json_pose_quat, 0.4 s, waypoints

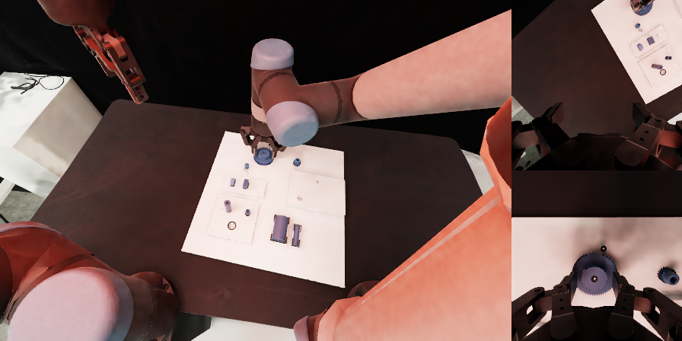R 402 0 39, -1 0 -100, -17 -98 0, 45. L 332 248 309, 2 1 -100, -67 -74 -2, 85. Camera 26 23 548, 52 0 -85, 3 -100 2
{"right": {"position": [0.402, 0.000, 0.039], "rotation": [0.001, 0.996, -0.088, -0.004], "gripper": 0.045}, "left": {"position": [0.332, 0.248, 0.309], "rotation": [0.010, -0.932, 0.362, -0.008], "gripper": 0.085}}

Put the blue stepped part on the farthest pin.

{"right": {"position": [0.398, -0.021, 0.075], "rotation": [0.000, 0.996, -0.087, 0.000], "gripper": 0.038}}
